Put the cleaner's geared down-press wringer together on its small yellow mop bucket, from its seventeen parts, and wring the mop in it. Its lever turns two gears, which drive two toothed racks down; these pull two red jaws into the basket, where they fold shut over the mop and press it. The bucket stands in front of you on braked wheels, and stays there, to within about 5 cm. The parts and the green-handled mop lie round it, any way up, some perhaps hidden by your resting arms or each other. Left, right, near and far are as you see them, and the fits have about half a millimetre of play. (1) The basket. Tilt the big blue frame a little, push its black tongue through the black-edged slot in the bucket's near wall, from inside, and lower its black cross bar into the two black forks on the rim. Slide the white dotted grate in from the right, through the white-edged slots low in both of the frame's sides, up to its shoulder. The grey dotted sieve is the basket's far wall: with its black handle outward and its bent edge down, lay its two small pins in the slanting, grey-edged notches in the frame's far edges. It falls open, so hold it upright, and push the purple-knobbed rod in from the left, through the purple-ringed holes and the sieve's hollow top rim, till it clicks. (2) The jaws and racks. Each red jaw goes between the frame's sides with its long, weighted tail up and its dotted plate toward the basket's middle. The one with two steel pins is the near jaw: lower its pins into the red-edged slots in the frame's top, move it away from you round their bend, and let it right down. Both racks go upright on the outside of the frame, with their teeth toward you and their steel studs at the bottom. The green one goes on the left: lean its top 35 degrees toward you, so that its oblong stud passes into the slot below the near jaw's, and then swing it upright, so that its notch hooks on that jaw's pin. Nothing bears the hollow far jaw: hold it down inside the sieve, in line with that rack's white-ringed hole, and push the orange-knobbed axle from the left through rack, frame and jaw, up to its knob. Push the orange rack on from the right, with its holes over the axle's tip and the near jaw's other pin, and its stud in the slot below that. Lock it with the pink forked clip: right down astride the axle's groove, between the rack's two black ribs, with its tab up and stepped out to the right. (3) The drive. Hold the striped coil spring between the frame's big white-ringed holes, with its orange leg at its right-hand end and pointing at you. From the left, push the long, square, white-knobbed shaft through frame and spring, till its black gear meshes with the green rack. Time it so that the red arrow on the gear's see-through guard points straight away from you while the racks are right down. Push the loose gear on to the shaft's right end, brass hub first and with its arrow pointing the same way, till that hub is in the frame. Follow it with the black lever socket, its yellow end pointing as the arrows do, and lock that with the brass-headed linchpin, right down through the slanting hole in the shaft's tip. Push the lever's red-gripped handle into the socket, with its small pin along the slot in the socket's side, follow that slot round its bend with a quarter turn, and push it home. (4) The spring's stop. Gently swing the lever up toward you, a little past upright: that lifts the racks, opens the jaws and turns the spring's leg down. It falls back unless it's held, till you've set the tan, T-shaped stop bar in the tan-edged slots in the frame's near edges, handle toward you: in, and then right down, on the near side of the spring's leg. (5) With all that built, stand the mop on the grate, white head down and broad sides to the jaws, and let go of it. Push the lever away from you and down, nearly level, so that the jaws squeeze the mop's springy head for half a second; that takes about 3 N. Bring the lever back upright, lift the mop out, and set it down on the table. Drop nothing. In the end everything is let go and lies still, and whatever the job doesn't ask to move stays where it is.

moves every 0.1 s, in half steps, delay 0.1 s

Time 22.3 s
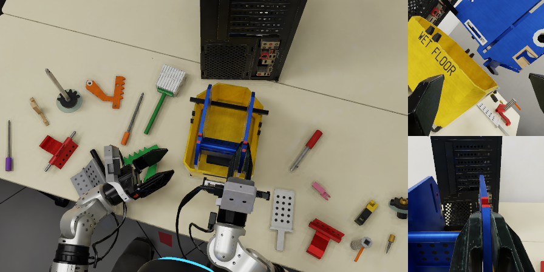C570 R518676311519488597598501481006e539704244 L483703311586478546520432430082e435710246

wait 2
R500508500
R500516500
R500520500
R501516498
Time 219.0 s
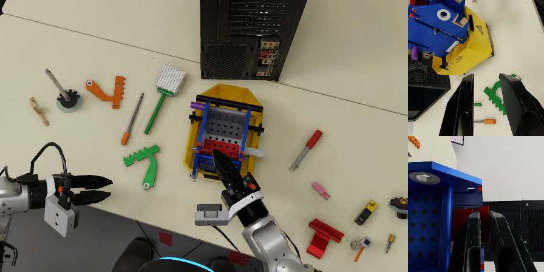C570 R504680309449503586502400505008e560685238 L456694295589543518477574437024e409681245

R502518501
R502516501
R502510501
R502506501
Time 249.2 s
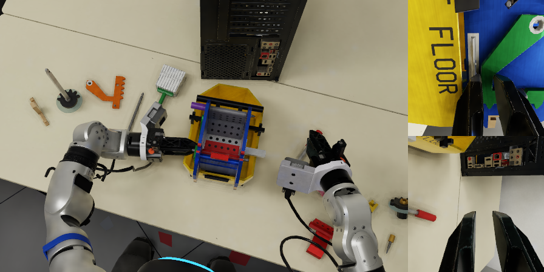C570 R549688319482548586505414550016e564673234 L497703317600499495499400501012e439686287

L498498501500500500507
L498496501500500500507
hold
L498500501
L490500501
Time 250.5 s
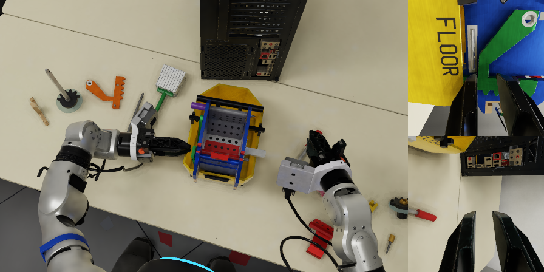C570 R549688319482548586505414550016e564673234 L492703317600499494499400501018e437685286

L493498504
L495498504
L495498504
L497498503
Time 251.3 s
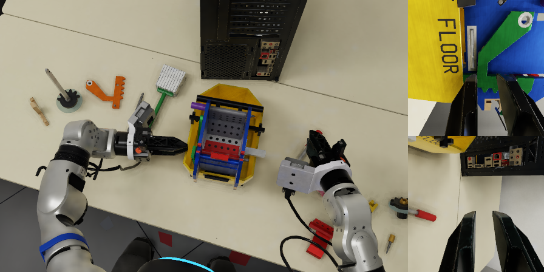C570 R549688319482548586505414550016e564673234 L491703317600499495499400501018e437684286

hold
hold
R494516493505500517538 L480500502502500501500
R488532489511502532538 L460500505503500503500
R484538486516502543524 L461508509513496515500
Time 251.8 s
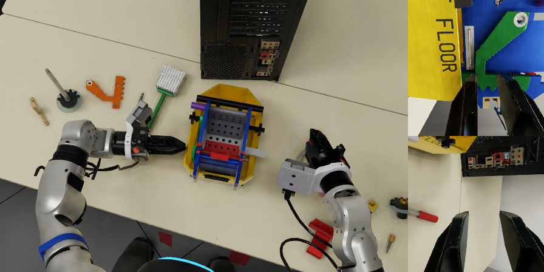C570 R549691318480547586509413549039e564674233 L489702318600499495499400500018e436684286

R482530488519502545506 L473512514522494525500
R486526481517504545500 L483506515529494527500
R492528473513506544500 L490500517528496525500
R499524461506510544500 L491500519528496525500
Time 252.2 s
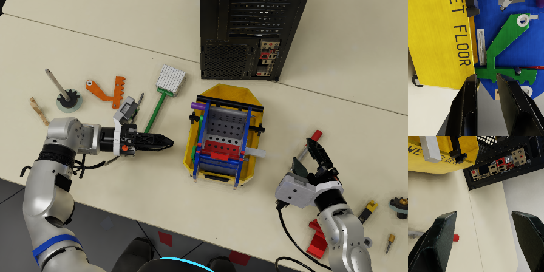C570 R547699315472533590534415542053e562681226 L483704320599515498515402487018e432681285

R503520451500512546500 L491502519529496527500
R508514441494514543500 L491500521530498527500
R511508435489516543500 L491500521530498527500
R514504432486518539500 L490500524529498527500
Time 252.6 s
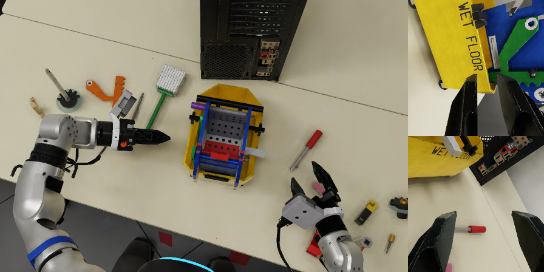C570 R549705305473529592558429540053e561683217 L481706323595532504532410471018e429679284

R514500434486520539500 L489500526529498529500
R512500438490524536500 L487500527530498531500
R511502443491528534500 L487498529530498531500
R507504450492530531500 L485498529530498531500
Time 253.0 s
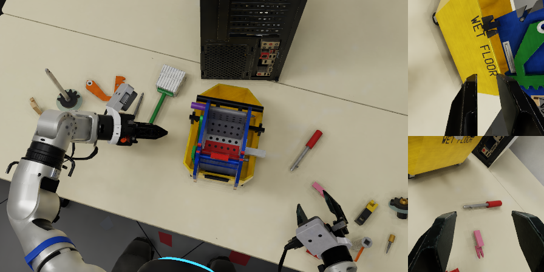C570 R552708292480533592577447536053e559678206 L479706327587548511547423457018e428676284

R507510452490532532500 L486498531530498531500
R504514455492536529500 L490498522521498521500
R503518458491538527500e470504459 L495498512510498512500
R499520461491538527500 L495498505
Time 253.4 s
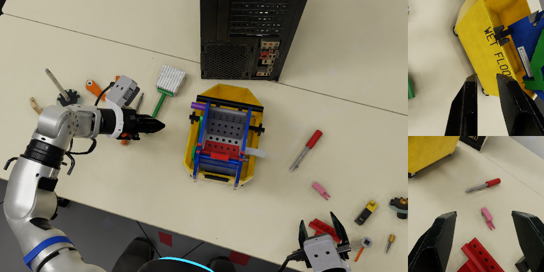C570 R555710283494536593591463520053e555676198 L477706331579558518558438447018e427674284

R499522461491538527500 L497498505
R497524459491538526500 L497498503
R495524462493538525500 L497498503
R491528461491538526500
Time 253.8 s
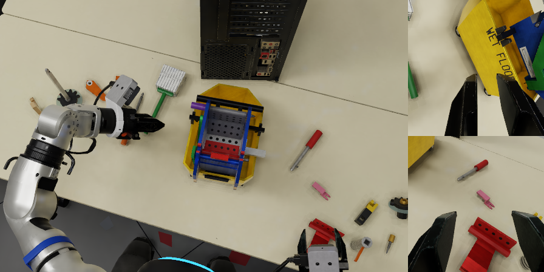C570 R556712277512538592597476497053e550678193 L477706331578559519559439447018e427674284

R489532462489538526500
R489534460489540526500
R486534458489540528500
R486534458491538527500
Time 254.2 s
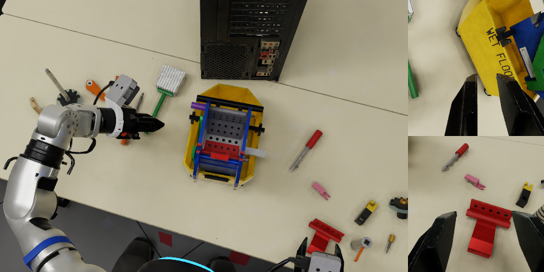C570 R557716272530543585595488473053e545681190 L477706331578559519559439447018e427674284

R485534461491534526500e483508490
R485528471491524521500e492500494
R485526483494512516500
R487526491497506511500
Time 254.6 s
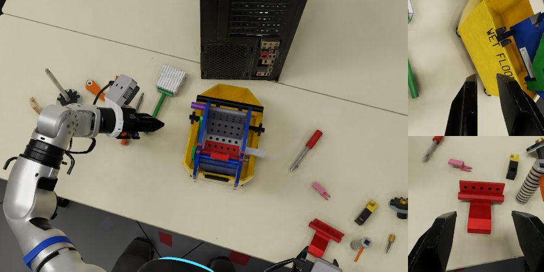C570 R558720267541550577589496455053e543683189 L477706331578559519559439447018e427674284

R490528493496504509500
R490528493494504508500
R490526493495504505500
R490528493495504505500
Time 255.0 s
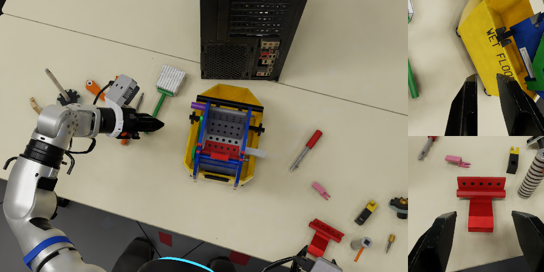C570 R558723268542551575588500452053e542685190 L477706331578559519559439447018e427674284

R491526490495504505500e501502502
R489518491495500505500e504496501
R487514491495500505500
R485510492497500505500
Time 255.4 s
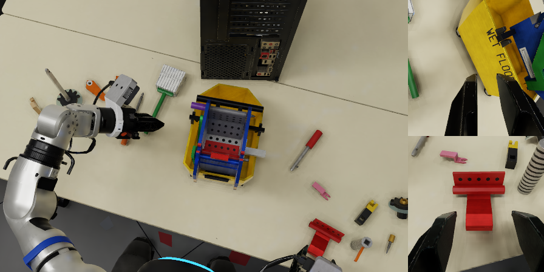C570 R559725268543551574586499450053e542687191 L477706331578559519559439447018e427674284

R485510492497498505500
R485510490495498505500
R487510489495498505500
R488506495
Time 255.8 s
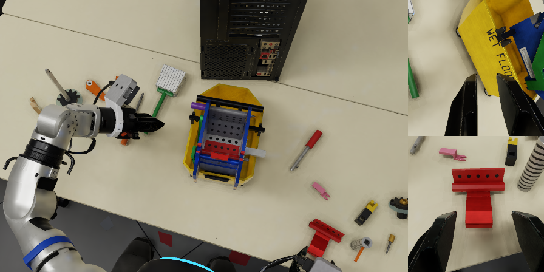C570 R558726267543552573586500449053e542686191 L477706331578559519559439447018e427674284

R491504498
R494502500
hold
hold
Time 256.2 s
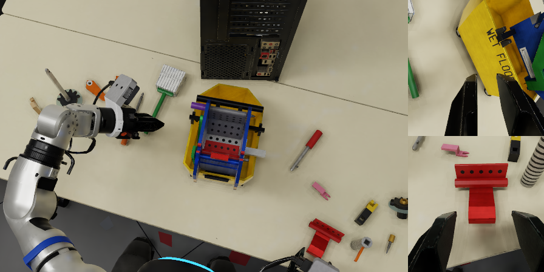C570 R557726267542554573587500450053e542686191 L477706331578559519559439447018e427674284

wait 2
R505512511
R510520520
R514526521
R509522510
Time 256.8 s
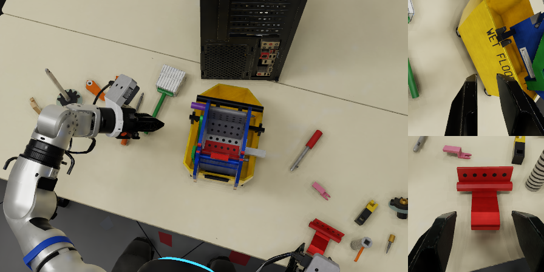C570 R558727269542553574587501451053e543688193 L477706331578559519559439447018e427674284

R509518508
R509514510
R510512512
R509514510
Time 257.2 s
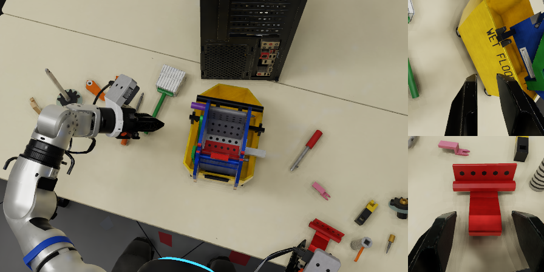C570 R559730271542554573587500450053e544690195 L477706331578559519559439447018e427674284

R507510509
R507510509
R507510510
R507508509
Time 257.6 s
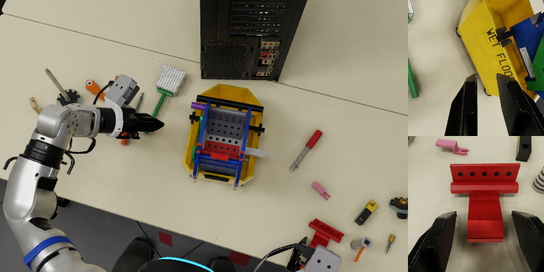C570 R560732273542554573587500450053e544692196 L477706331578559519559439447018e427674284

R505504503
hold
R502500501500502500460
R502500501500502500460
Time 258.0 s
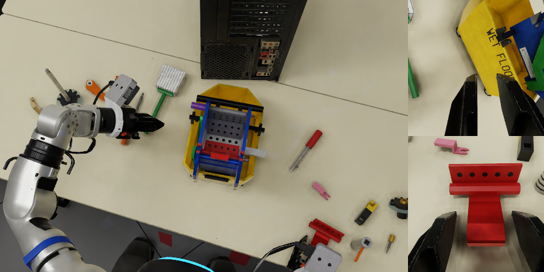C570 R560733273541555573587500450046e544692197 L477706331578559519559439447018e427674284

R502500501500502500461
R502500501500500500469
R502500501500500500469
R502500501500500500469
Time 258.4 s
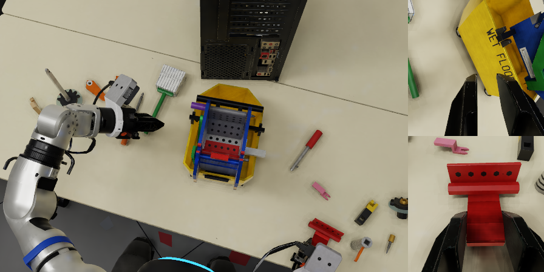C570 R560733273542555573587500450032e544692197 L477706331578559519559439447018e427674284

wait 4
R502470499 L511478501504502493500
R500440500 L520456503508502485500
R482406524513496496490 L527430501512502476500
R466388547527490494490 L532412497512500470500
R453386563537486490490 L531412493510502470500
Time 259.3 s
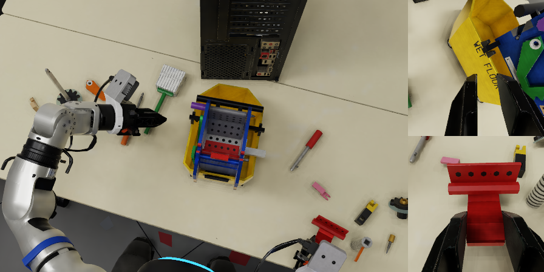C570 R559723275541552574587501451032e547690198 L479698332583552522554437444018e427673284

R450386566538484489490 L528420488508502471500
R452404559535484490490 L518450491505502480500
R457424547529486492490 L512472492503502489500
R462434542525488493490 L505490496e507514504
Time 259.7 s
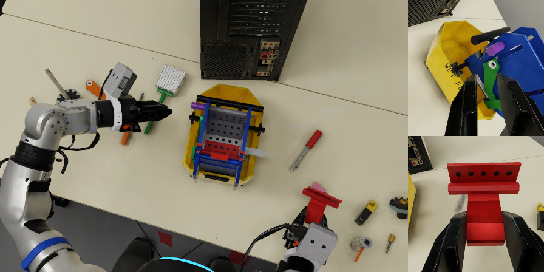C570 R552704287536532587592505460032e550693205 L483687332589540524546434441018e426673283

R473452529519492495490e516502533 L505494496e507514504
R475452528519492493490e517500537
R470444533523490492490
R464430543529488492490 L501502498
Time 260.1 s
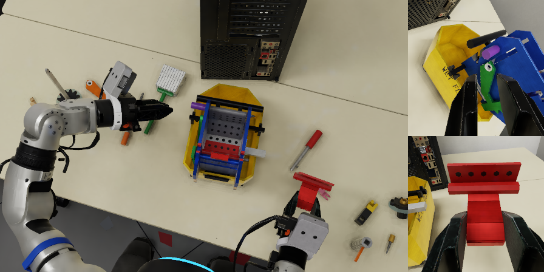C570 R547695293532520592594506466032e553694212 L483686331589538525545433440018e426674283

R475452528519492495490
R472456527518490491490
R467448530521488488490
R462440536525486485490
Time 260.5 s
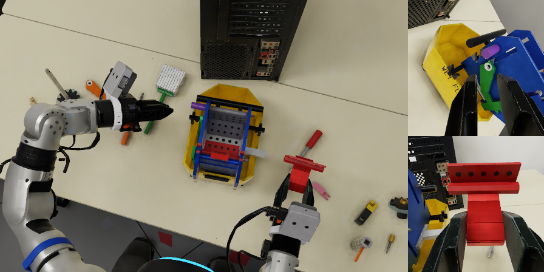C570 R541686299526507596596506473032e554695220 L483686331589538524545433440018e426674283

R457442533524482483490e512488549
R455442533523480479490e514484548
R463452525520484482490
R460454522519482480490
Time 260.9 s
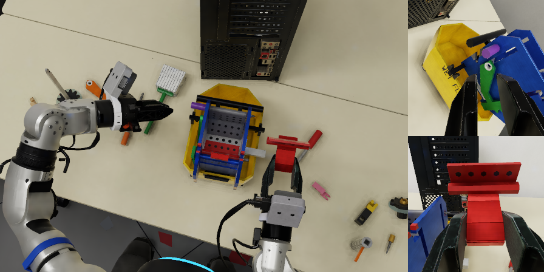C570 R534676306514492599599498485032e555694229 L483686331589538524545433440018e426674283

R455450523522478475490
R446446524524474468490
R447450519524474466490 Le507508502
R448454515522472467490 Le507508502
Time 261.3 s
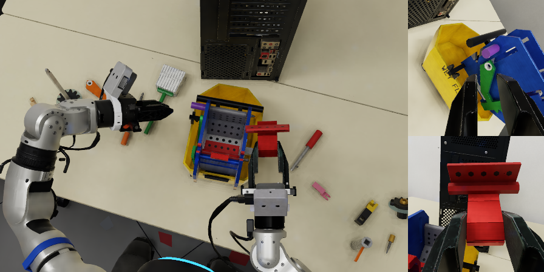C570 R525669310497481598599484499032e556692235 L483686331589538524544433440018e426674284

R449456512521472465490
R452460507521474465490
R452462505519474463490
R453466503519474463490
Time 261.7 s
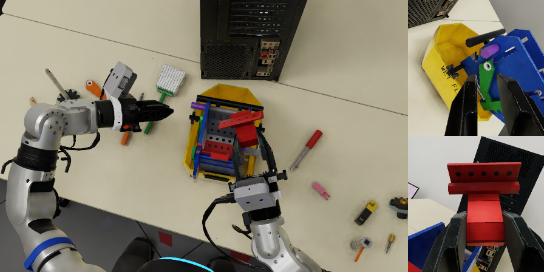C570 R516663312475474593592464514032e558687239 L484686331589538524544433440018e427675284

R454468500519474463490
R456472498516474462490
R456472498516474462490
R460474499516474462490
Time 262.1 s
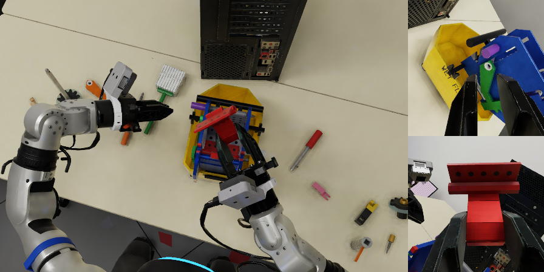C570 R508660312454476586578443526032e560682242 L483686331589538524545433440018e427675284

R463476500514476461490
R467476501513478459490
R468478503513478459490
R472482504513478459490
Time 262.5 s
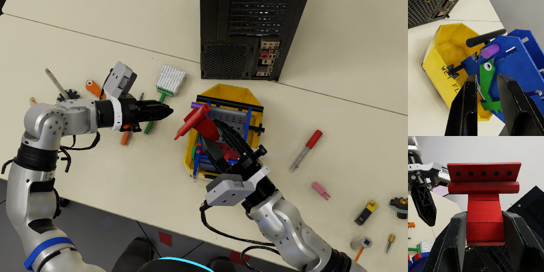C570 R500657312436485575557425534032e560676246 L483686331589538524545433440018e427675284

R476482505513480459490
R481484507511482459490
R486484508511482457490
R488486510511484457490
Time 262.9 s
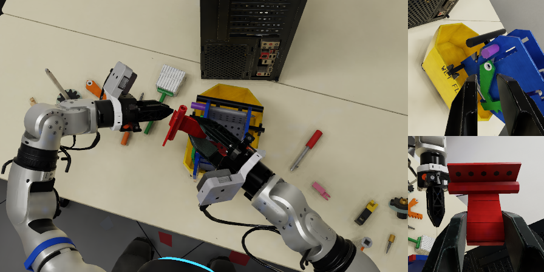C570 R495656312424500565531412537032e560670250 L483686331589538524545433440018e427675284

R491488511509484458490
R495490512508486456490
R498490515508488456490
R502490516508490456490
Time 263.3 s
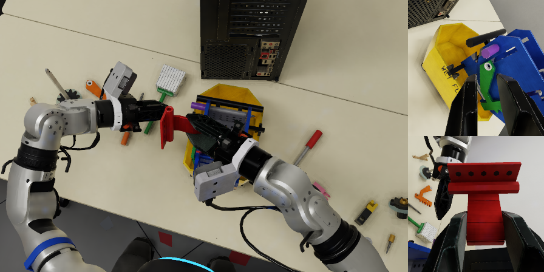C570 R493656313420520556502407536032e558664254 L483686331589538524545433440018e427675284

R504492515508490456490
R509492516508490456490
R511494518508490456490
R516494518506492455490
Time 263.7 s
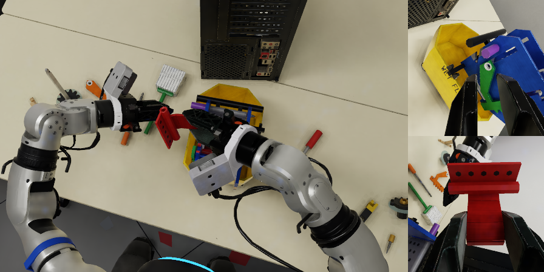C570 R493657315424541550474409533032e554658259 L483686331589538524545433440018e427675284

R518494520506494455490
R520496519506496455490
R524496518508496454490
R526496520508498454490
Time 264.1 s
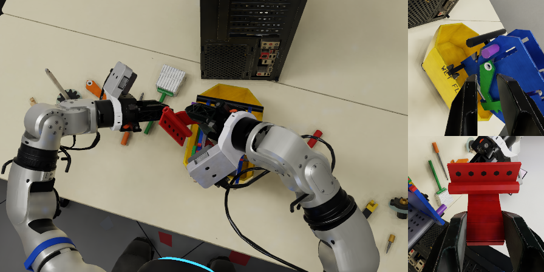C570 R495659317436560547447421530032e549653263 L483686331589538524545433440018e427675284

R526496520508498454490
R526498520506498455490
R526498520506498455490
R528498519508496454490
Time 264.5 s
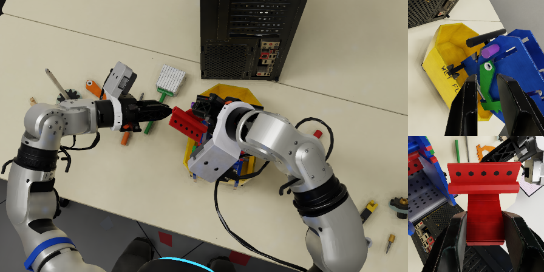C570 R499661320454576546426438527032e544648265 L483686331589538524545433440018e427675284

R529498521507496452490
R531498520507498452490
R531496520507498452490
R535498519507500452490e452464501
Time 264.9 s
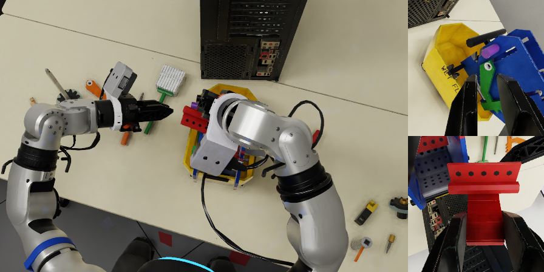C570 R503663323475585546410461522032e536644268 L483686331589538524545433440018e427675284

R531498520507498452490e448466500
R535502519505500453490
R528504517503498460490
R531496514506502469490
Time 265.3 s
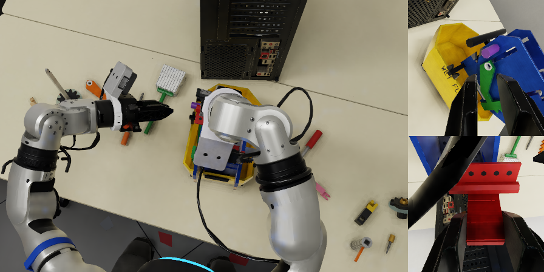C570 R506666326498588547402488518032e528640269 L483686331589538524545433440018e427675284

R524494510507502481490
R514496506506502490490
R507498504505502495490
R507502504505504496490e512488490
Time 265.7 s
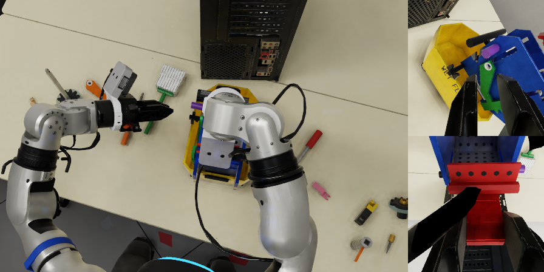C570 R509668327506588547402498517032e525640270 L483686331589538524545433440018e427675284

R505502503505502496490e514486490
R504500501
R499492502
R501484504506502500490
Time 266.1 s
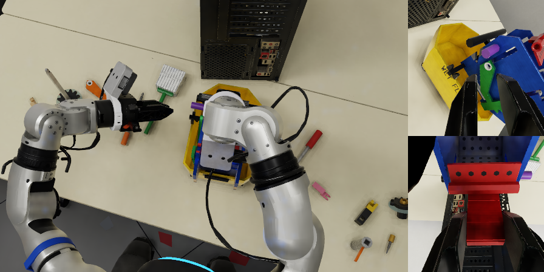C570 R509671327508588547402500517032e527640269 L483686331589538524545433440018e427675284

R503482503506504500490
R501482504506502500490
R504482505504502501490
R503484503
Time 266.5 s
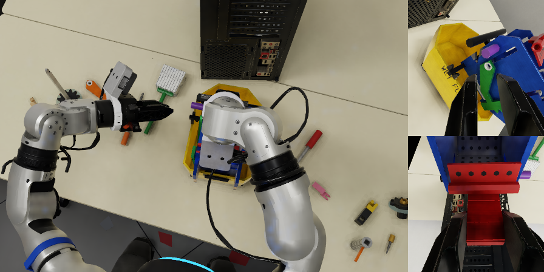C570 R509670327508587548402499518032e528639269 L483686331589538524545433440018e427675284

R502490501
R498496501
hold
hold
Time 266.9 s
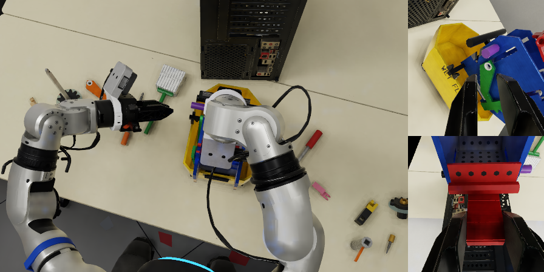C570 R510669327508587549402499518032e527639269 L483686331589538524545433440018e427675284

hold
hold
R498502499500500494490
R498504499499500488490
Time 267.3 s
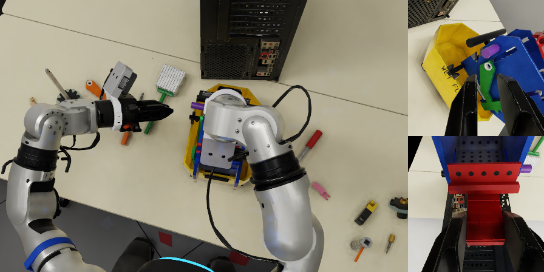C570 R510669327508587549402499518032e527639269 L483686331589538524545433440018e427675284

R498508501498500484490
R501508502498502484490
R507508502499504490490
R509508502500502494490
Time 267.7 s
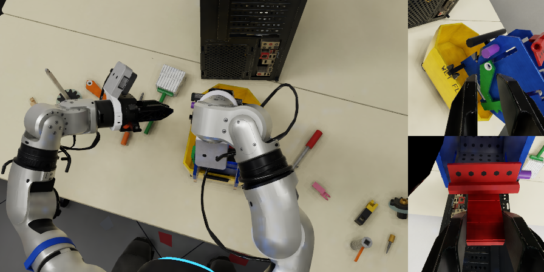C570 R508670327514587548402506517032e524639269 L483686331589538524545433440018e427675284

R509510502
R509512502
R509512502e501494496
R507512502e495494497
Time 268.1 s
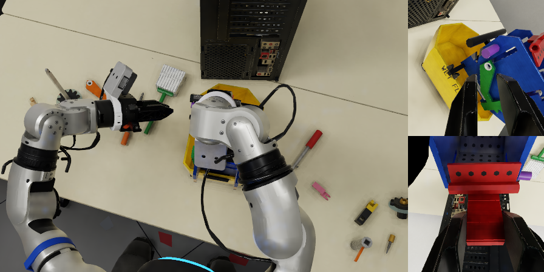C570 R508670327515586549402507517032e524639269 L483686331589538524545433440018e427675284

R506514500
R506514500
R506516500
R506518500496502501490
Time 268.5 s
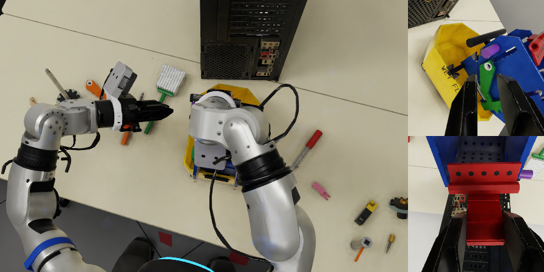C570 R508670327515586550402507518032e524638269 L483686331589538524545433440018e427675284

R506520500
R508522500497502503490
R510524499497502505490
R510526497498500507490
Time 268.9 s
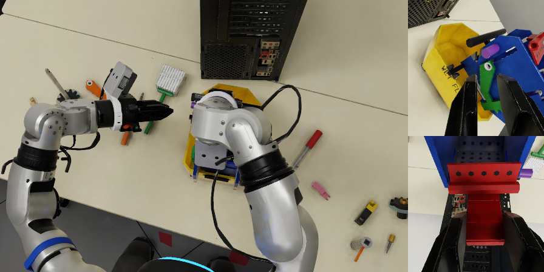C570 R508671328513586550402505519032e525637268 L483686331589538524545433440018e427675284

R508528498498500507490
R508530498498498507490
R506528498
R504528499495498497490
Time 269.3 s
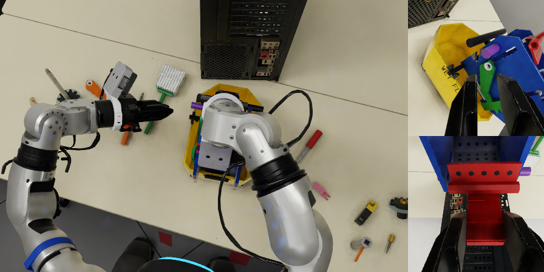C570 R509671328507585552402497519032e529637267 L483686331589538524545433440018e427675284

R504526499495500495490
R503526497493498496490
R503524497493498496490
R503524497493498496490
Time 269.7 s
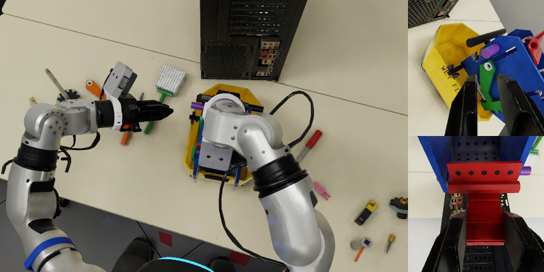C570 R509671328507585552402497519032e530637267 L483686331589538524545433440018e427675284

R503524497493500496490
R503524497493500496490
R505524496495498495490
R505524495493498498490
